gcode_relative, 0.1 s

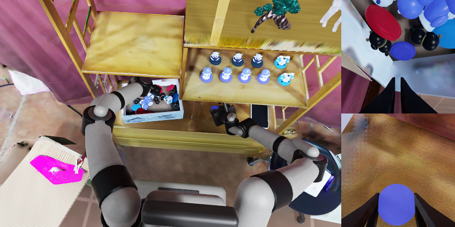R 490 -148 40, 62 37 -69, 48 -88 -4, 42. L 555 240 78, 19 36 -91, -97 20 -12, 7. Camera -28 40 1135, 41 1 -91, 6 -100 1

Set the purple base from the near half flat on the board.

T1 G91 G1 X2.1 Y0.1 Z-0.6 A-0.8 B0.0 C0.1 S36.8
T2 G91 G1 X0.0 Y1.1 Z-2.4 A0.0 B0.0 C0.0 S6.4
